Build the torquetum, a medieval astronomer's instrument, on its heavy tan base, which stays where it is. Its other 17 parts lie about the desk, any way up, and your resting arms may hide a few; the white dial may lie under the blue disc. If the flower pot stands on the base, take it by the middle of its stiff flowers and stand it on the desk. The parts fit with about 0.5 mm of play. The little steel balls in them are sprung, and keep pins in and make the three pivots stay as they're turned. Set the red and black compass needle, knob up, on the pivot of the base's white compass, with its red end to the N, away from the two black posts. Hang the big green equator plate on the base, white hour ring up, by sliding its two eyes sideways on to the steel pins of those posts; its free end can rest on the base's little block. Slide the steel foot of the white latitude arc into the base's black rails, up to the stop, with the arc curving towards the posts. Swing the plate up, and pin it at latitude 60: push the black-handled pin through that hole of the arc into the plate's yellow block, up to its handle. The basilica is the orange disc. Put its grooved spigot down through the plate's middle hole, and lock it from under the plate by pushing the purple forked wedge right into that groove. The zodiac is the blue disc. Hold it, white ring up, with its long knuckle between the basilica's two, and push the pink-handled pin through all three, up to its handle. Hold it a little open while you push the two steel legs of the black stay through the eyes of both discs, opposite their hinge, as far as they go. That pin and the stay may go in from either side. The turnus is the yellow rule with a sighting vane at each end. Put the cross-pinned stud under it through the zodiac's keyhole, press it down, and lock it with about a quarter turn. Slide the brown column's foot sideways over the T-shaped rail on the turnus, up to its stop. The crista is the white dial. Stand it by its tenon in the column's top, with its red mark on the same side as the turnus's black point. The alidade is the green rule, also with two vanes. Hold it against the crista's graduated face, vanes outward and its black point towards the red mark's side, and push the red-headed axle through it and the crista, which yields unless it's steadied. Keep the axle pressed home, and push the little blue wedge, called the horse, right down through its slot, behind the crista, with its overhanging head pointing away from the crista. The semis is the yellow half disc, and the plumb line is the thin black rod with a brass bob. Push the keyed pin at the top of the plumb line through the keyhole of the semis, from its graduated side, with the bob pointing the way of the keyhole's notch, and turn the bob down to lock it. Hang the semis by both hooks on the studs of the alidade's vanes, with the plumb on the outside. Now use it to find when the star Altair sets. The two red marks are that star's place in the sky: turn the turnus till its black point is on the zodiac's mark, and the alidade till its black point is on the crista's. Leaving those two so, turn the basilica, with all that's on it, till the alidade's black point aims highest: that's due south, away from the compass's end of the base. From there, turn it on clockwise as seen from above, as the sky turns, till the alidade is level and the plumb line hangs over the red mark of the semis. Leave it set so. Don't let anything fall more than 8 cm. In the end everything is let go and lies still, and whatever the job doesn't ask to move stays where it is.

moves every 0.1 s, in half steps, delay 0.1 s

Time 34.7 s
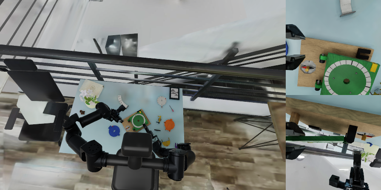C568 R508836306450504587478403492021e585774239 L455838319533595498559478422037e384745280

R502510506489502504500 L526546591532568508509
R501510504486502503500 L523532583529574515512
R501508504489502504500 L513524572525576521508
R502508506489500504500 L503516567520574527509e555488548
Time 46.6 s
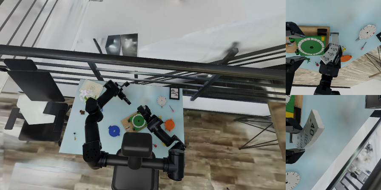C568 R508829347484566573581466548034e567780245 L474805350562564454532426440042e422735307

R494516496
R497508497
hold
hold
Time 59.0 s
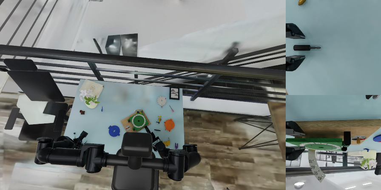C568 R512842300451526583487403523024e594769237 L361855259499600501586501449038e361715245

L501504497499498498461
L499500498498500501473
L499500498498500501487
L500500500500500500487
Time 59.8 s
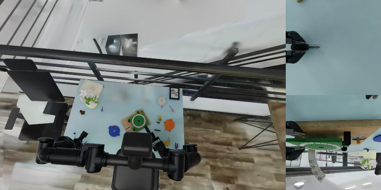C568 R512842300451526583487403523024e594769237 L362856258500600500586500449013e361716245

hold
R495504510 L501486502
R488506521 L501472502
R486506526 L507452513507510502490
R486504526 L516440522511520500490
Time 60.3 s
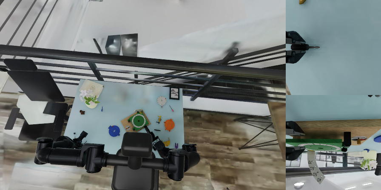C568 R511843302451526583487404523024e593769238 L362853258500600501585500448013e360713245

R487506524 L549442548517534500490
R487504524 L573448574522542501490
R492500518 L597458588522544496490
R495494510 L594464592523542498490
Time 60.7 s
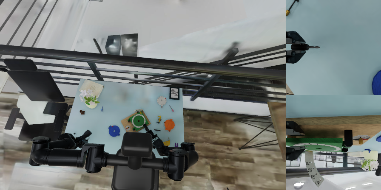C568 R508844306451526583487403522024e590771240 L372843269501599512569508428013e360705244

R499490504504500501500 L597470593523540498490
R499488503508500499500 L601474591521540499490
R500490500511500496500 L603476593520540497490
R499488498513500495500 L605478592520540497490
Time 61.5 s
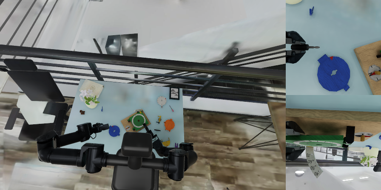C568 R508840307451516586483402509024e588772239 L410834304515592535519532407013e362718249

R497488497514498497500 L605484586518538498490
R497488497514498497500 L601484587519538500490
R497488497513498495500 L603486586520538497490
R496490495513498495500 L604488584520538497490
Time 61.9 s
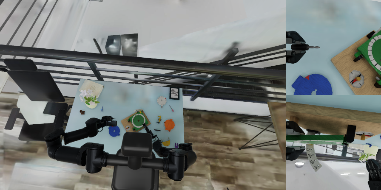C568 R508837306450509586480402498024e587773239 L431831322527587542493545411014e366732254

R496490495514498497500 L603490580519538500490e541572532
R494490496514498497500 L606488581519540500490e548570538
R495488498513498493500 L603490580518540498490
R494488496512498492500 L603490580521540499490
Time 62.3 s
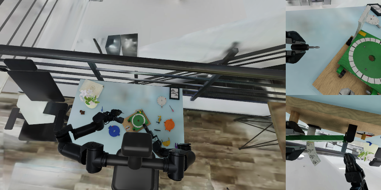C568 R507835306449502586477403488024e585774239 L452829338540581543469556423014e374745262

R494490496509498488500 L605490575521542499490
R495492498506500487500 L610490569521544499490
R493488498507500489500 L597492557522542501490
R493486498509500488500 L589492540522538501490
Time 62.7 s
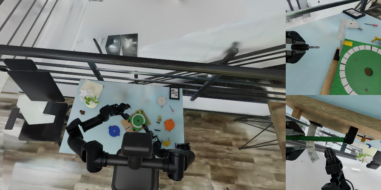C568 R507833305449501586469407482024e584774239 L473827352553574540448566446014e386753274

R493488498509498488500 L564496511515530501490
R493490498508498487500 L543498491509522501490
R493490498506500487500 L523502481504510501490
R493488498507500489500 L517500477
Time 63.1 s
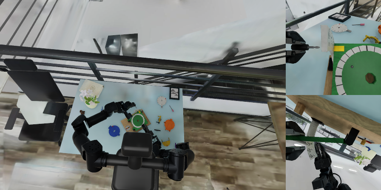C568 R506831304449501586460411477024e584775240 L485826354560571537439570463014e393754281

R494492500504498494476 L510502481
R496498501502498499476 L502506489
R498500501500500500486e500502494 L499504496
R498500501500500500490 L499504496
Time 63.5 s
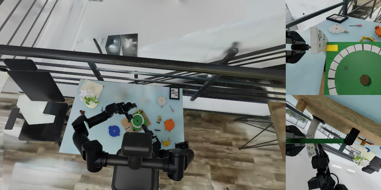C568 R505829304449500586457413475010e583775241 L487825352561570537440571464014e393755280

R500500500500500500490 L499504496
R499500498500500500490 L499504496
L499504496
L499502496
hold
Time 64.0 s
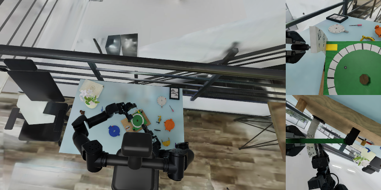C568 R505829304449500586457413475010e583775241 L487826352561570537439571464014e393755280

hold
hold
L499500498
L501500496
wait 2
L501500497
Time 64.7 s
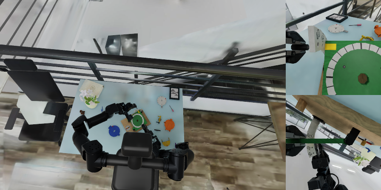C568 R505829304449500586457413475010e583775241 L487826351561570537439571464014e392755280

L502500495
L504500492
L504500492
L504500494
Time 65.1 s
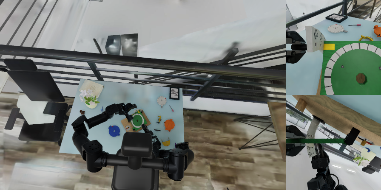C568 R505829304449500586457413475010e583775241 L487826350561571537439571464014e392755279

L502502495
L504502494
L504500492
L506498492
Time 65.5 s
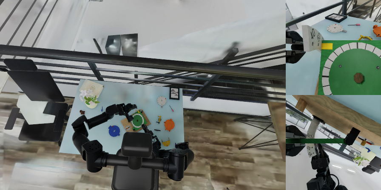C568 R505829304449500586457413475010e583775241 L488826349561571537439571464014e392755279

L504500492
L504500494
L504500494
L504500494
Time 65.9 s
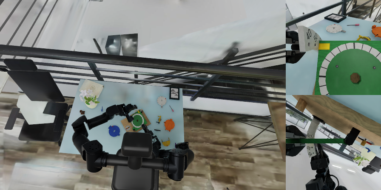C568 R505829304449500586457413475010e583775241 L488826348561571537439571464014e392755279

L504500492
L502500495
hold
hold
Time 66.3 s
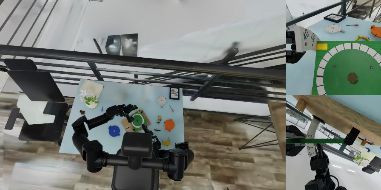C568 R505829304449500586457413475010e583775241 L489826347561571537439571464014e392755278

hold
L502500495
L506500492
L509500488
L508500487
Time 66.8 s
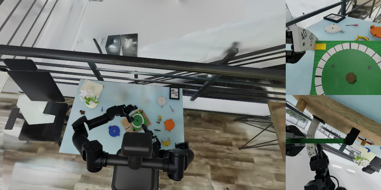C568 R505829304449500586457413475010e583775241 L490826346560571537439571464014e392756278

L509502484
L511502483
L506500492
L504500494
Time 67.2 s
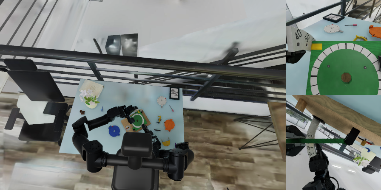C568 R505829304449500586457413475010e583775241 L491826344560571537439571464014e392756277

L503500497
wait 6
R500500500500500500514 L501500497500502500514
R500500500500500500514 L501500497500502500514
R501500502500500500512 L502500499500500500512
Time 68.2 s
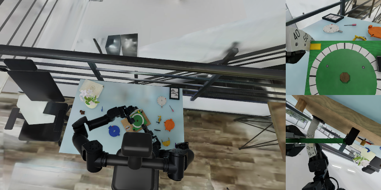C568 R505830304449500586457413475015e583775240 L491826343561571537439571464019e392756277

R503500503 L499498504
R503500503 L499498504
R503500503 L498500505
R503500503 L498500505
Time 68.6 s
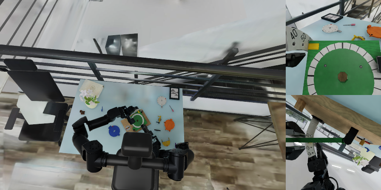C568 R505830304449500586458413475023e583775240 L491826343561571536439571464026e391756277

R512500492 L489490500
R518498479 L482480496
R523500468 L473474495
R523502464 L473470497
R532492459497506510500 L469474496
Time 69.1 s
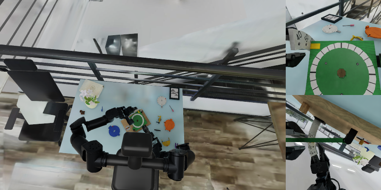C568 R507829300449500586458413475023e585774237 L489823340561571536439571464026e388754275

R539480454495512521500 L465476498
R555474463488524545500 L439488507501500502500
R568474476482534564500 L414498516503502501500
R575480495481540573506 L387500523
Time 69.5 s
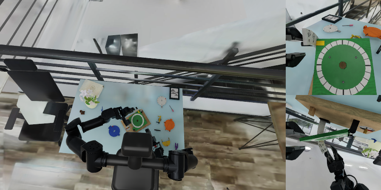C568 R514826293456495590472406481023e588773230 L483820338561571535439571465026e383750273

R577488507481540573506 L377496523
R579496518483540572508 L390490520
R578500523483540572505 L406488517500496500500
R578504527483540572507 L436486512
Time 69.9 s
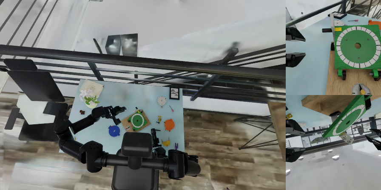C568 R530824294490493599528404496030e592770218 L460820340561571535438570465026e374741268

R577508532485538571505e504488464 L450488514503494501500
R579514536484538569507e502490465 L477490513
R582520534483540570505 L488494508
R583522536485540571505 L496496508
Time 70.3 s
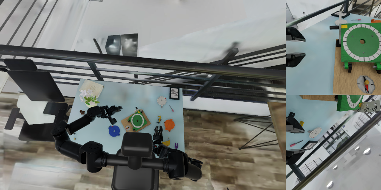C568 R543826299515506599567426495037e593768212 L452819341560571536439570464026e371737265

R585524542485538571500 L496494508
R592534544484536567500 L496494508
R597538546486536567500 L496494508
R593540539490532555500e502496493 L496496508
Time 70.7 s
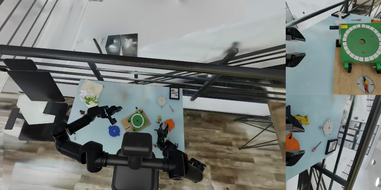C568 R561834308532536588594475476041e595766211 L452819341561571536439570464026e371737265

R584538532491526541500e498500494 L496496508
R560532519494516525500 L496496508
R541520515498508513500 L498496505
R519512506498504507500 L498496505
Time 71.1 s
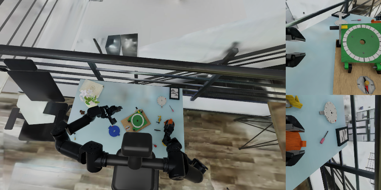C568 R575842313533549580593499463041e595766210 L452818341561571536439571464026e371737265

R508502504 L496498506
R501498504 L496498506
L498498505
L498498505
L498498505
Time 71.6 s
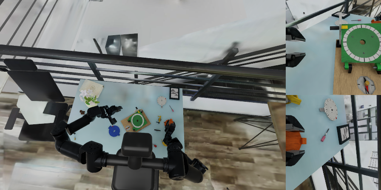C568 R577843314533551580592500461041e595766210 L452818341561571536439571464026e371737265

L498498505
L498498505
L498498505
L499498503
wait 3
R505508513
R511516524
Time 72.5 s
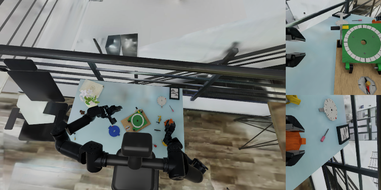C568 R577843314533550580592500462041e595766210 L452818342560571537439571464026e371737265

R516520533
R517520534
R513516529
R511512524
